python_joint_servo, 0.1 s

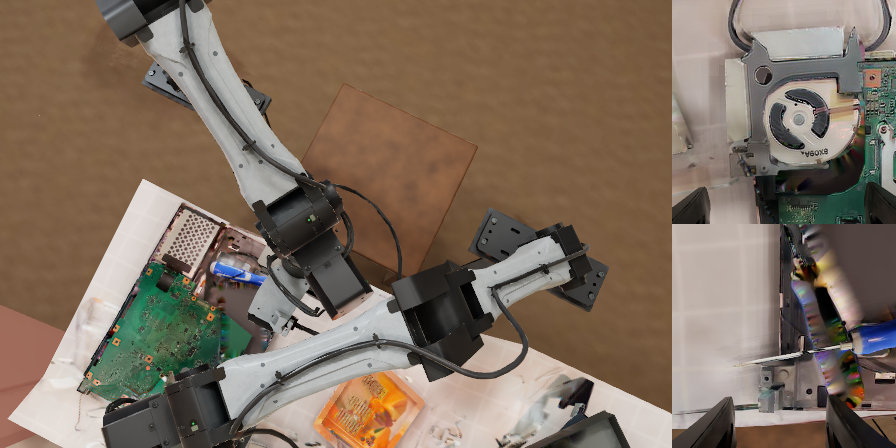R joints 61 105 74 -51 13 58, 207 -10 61, 26 1 -97, 3 -100 0, 46. L joints -41 145 135 -66 -12 -40, 437 -26 58, 33 -1 -94, 0 -100 1, 76. Camera 224 59 791, -15 -8 -99, -46 89 0
right.servo_j([1.068, 1.836, 1.299, -0.897, 0.223, 1.020])
right.gripper.move(0.046)
left.servo_j([-0.715, 2.525, 2.364, -1.145, -0.208, -0.694])
left.gripper.move(0.076)

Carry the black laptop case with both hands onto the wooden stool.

right.servo_j([1.073, 1.849, 1.317, -0.914, 0.240, 1.045])
right.gripper.move(0.045)
left.servo_j([-0.719, 2.537, 2.381, -1.175, -0.230, -0.709])
left.gripper.move(0.075)
